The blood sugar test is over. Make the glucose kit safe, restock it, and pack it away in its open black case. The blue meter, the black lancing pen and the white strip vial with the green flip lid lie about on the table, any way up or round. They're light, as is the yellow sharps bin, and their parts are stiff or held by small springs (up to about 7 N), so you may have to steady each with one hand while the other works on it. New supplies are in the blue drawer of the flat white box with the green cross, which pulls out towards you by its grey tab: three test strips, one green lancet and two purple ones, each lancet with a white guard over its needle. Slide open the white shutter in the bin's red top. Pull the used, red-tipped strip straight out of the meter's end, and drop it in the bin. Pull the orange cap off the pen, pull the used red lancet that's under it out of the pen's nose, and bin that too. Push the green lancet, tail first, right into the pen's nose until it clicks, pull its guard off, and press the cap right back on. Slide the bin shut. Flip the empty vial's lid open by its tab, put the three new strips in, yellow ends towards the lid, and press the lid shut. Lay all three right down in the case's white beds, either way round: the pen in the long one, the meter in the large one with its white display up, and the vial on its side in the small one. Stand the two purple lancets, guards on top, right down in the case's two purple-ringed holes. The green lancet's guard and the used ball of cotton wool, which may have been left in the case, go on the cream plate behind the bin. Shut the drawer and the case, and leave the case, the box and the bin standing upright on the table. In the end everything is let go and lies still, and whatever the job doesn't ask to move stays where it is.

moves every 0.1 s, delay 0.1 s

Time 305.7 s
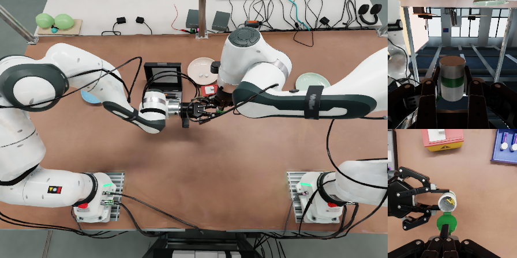C571 R528671328499600498600501499000e626566269 L528691336600502499501501600033e397593312

R501498499
hold
hold
hold
hold
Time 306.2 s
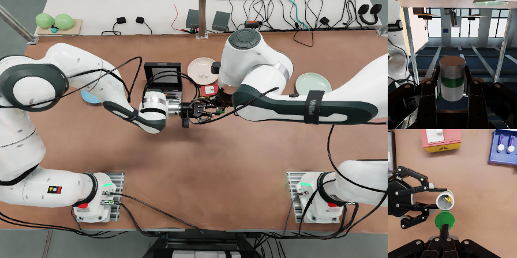C571 R528671328500600500600500499000e625566267 L528691336600502499501501600033e397593312

R498501500
R498501499
R497501499
R497501499
R498501499
R498501499
R498501499
R498501499
R498501499
R498500500
R498500500
R498499500
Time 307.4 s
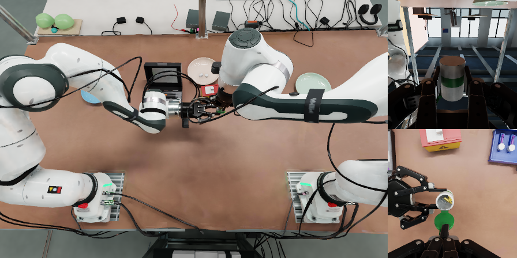C571 R529671328500600498600500499000e625566267 L528691336600502499501502600033e397593312

R498499501
R498498501
R498498501
R498501494
R498504487500500501500
R499507480
R502510478501501501500
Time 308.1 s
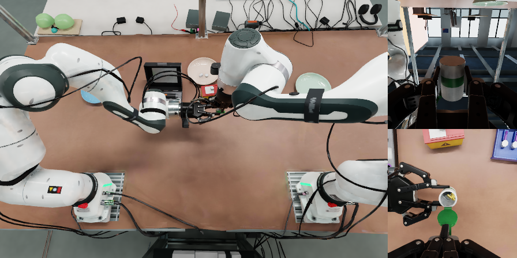C571 R526671324497600495600503499000e625566267 L528692336600502499501502600033e397593312

R506509490503502499500
R510506503505502498500 L501498500
R511502515505502497500 L501497500
R511498523504502498500 L500498499
R511499530504502497500 L500498499
